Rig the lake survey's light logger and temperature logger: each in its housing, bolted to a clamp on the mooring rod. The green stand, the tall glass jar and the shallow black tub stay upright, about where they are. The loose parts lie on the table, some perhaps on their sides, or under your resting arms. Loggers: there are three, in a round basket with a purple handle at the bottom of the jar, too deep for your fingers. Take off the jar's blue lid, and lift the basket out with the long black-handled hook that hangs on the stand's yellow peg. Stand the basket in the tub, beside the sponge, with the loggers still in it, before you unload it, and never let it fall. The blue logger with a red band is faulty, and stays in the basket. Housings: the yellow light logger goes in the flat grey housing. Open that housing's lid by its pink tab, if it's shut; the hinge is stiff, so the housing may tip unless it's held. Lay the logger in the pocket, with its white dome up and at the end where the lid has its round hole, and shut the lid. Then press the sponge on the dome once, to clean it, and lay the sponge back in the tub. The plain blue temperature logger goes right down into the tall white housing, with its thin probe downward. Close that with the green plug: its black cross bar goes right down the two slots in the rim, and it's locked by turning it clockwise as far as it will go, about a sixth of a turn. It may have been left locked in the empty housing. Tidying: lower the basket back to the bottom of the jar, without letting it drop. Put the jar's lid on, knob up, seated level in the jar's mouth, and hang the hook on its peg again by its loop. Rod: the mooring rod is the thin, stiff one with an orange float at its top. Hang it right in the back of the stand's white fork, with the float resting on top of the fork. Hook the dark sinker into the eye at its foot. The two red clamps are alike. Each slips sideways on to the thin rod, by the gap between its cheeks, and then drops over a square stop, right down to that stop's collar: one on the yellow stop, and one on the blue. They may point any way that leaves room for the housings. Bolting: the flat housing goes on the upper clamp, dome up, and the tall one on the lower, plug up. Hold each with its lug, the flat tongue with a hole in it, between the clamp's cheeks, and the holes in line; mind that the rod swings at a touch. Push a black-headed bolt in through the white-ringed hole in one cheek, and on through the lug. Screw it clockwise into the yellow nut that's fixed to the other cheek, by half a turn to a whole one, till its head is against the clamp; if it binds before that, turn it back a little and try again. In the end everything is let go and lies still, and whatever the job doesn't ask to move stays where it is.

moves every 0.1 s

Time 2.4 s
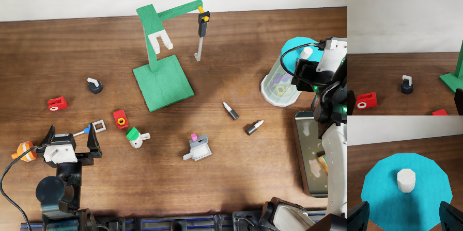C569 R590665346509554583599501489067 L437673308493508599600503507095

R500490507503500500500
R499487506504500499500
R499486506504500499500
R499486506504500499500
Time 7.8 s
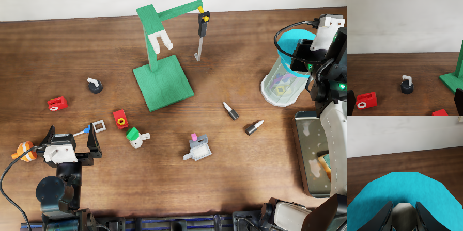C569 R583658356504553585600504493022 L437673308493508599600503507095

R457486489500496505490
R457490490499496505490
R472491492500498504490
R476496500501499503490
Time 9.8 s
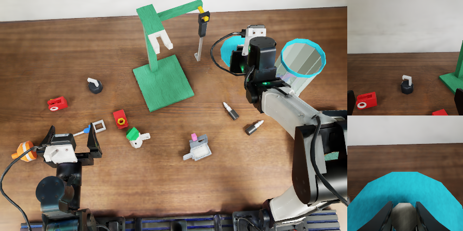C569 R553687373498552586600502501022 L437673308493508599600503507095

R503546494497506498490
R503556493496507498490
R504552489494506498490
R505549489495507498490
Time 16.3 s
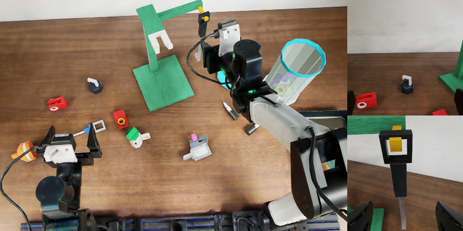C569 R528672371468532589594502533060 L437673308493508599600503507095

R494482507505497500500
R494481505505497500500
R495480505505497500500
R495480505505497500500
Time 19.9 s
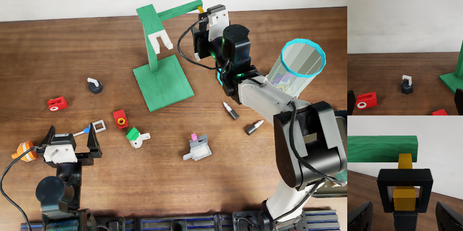C569 R521671383464526590593501537060 L437673308493508599600503507095

R500506501
R500502500
hold
hold
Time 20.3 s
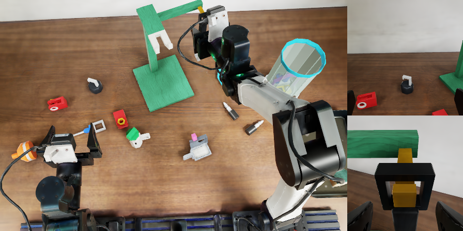C569 R521672384464527589593501537060 L437673308493508599600503507095

R501500500500500500460
R501500500500500500460
R501501500500500500460
R501501500500500500479
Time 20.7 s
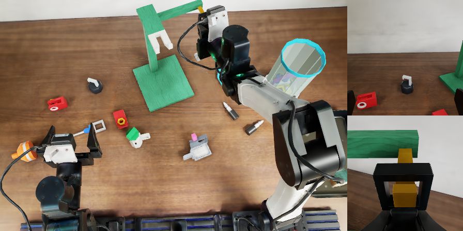C569 R521672384464527589593501537018 L437673308493508599600503507095

R501501500500500500483
R501501500500500500484
R501501500500500500484
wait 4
R501493500
R501484500501500500490
R501486498
R502488495501500500490
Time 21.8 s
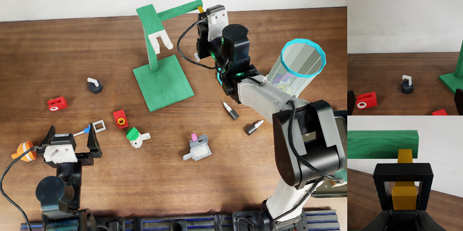C569 R521672384464528589593501537018 L437673308493508599600503507095

R504490493500500500490
R504490493
R503490493
R503490494
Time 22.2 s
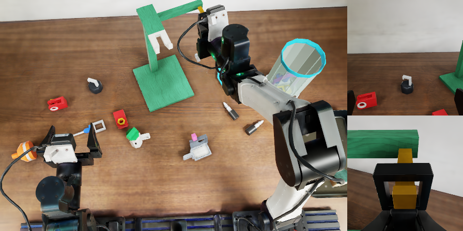C569 R521672384464528589593501537018 L437673308493508599600503507095

R503490494
R503490494
R503490494
R502490495
R501492496
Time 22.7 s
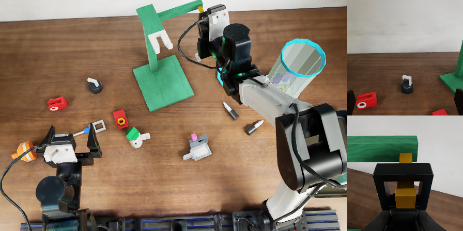C569 R522670382464528589593501537018 L437673308493508599600503507095

R501496498
hold
R500502499
hold
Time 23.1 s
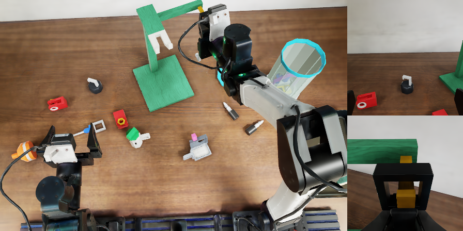C569 R522670382464528589593501537018 L437673308493508599600503507095

hold
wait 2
R501499499
R502499498
R501499498
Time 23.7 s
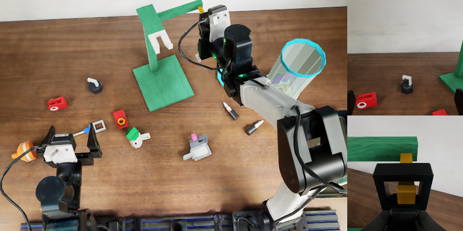C569 R522670381464528589593501537018 L437673308493508599600503507095

hold
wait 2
R503499499
R505498498
R506498496
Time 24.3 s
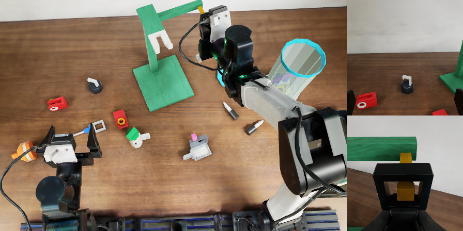C569 R522670381464528589593501537018 L437673308493508599600503507095

R505499495
R504500494
R503500495
R504499495
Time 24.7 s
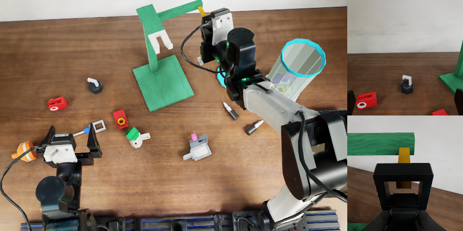C569 R523670378465528589593501537018 L437673308493508599600503507095

R504498495
R503498497
R502498499
R502499501
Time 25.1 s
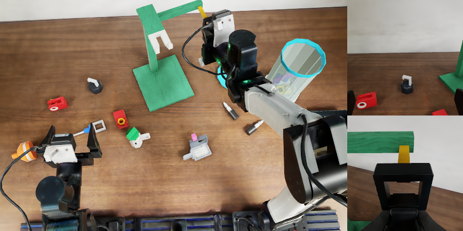C569 R524670377465528589593501537018 L437673308493508599600503507095

hold
R501499501
R501499501
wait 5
R502501495
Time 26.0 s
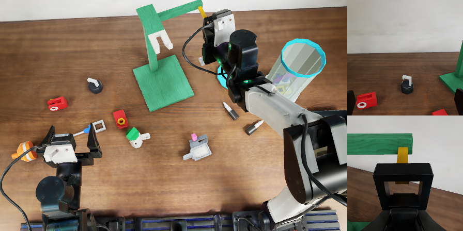C569 R524669377465527589593501537018 L437673308493508599600503507095

R504501489
R506500484
R506496483
R513490479501501500490
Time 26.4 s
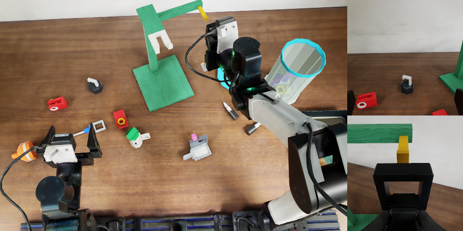C569 R526670372465528589593501537018 L437673308493508599600503507095

R521486475
R523484476
R528477474500502500490
R531475470
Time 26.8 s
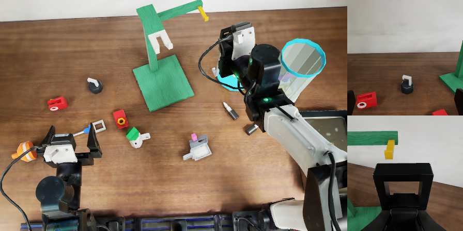C569 R536664363467528590594501534018 L437673308493508599600503507095

R536467470499502499490
R537460474501502499490
R534456480501502500490
R533449486502502500490
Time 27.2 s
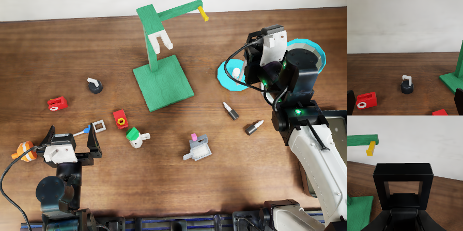C569 R550655353473533591596501528018 L437673308493508599600503507095

R532438493504502500490
R532433495505502500490
R532434499505502500490
R532437501504501499490
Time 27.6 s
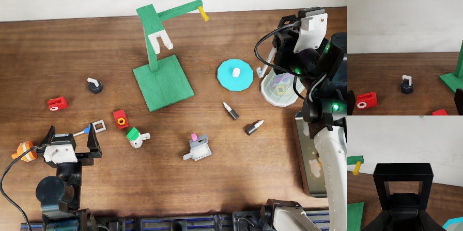C569 R563636350479531592598501522018 L437673308493508599600503507095

R534439503504501499490
R536445507503501499490
R536461508501501500490
R534471507501500500490
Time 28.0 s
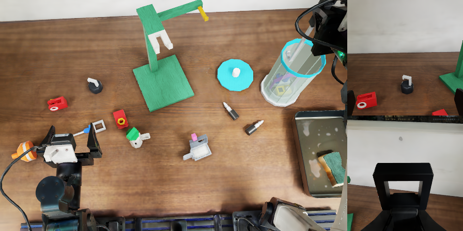C569 R577619350484528595599500517018 L437673308493508599600503507095

R531479506501500500490
R529489503501500500490
R526497501
R523503501499499501490
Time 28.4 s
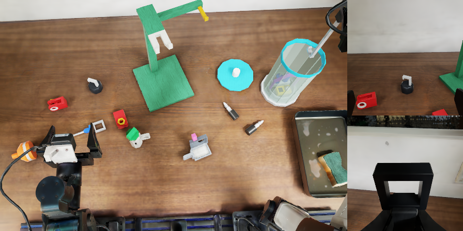C569 R588616349487527595599499513018 L437673308493508599600503507095

R518504502499499501490
R510502504
R505506505
R502510506
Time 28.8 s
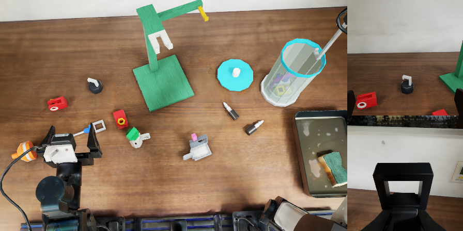C569 R592616348487526596599499513018 L437673308493508599600503507095

R502513507
R502519506498499502490
R502517505
R501516503
